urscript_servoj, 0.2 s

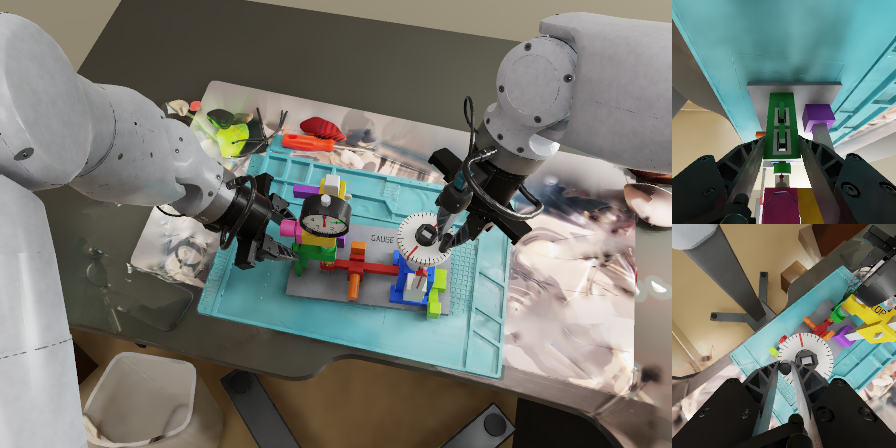R joints 34 -78 -59 -81 61 -22 60, 404 -52 191, -24 24 -94, 69 72 1, 12. L joints -26 -71 92 -88 85 36 36, 416 145 90, 2 -64 -77, 100 3 0, 36. Camera 83 40 790, 47 7 -88, 16 -99 0
servoj([0.5858, -1.3558, -1.0352, -1.4088, 1.0701, -0.3780, 1.0483]) # right
rq_move(218) # right
servoj([-0.4599, -1.2426, 1.6026, -1.5303, 1.4884, 0.6312, 0.6200]) # left
rq_move(144) # left

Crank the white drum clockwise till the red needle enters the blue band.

rq_move(255) # right
rq_move(255) # left
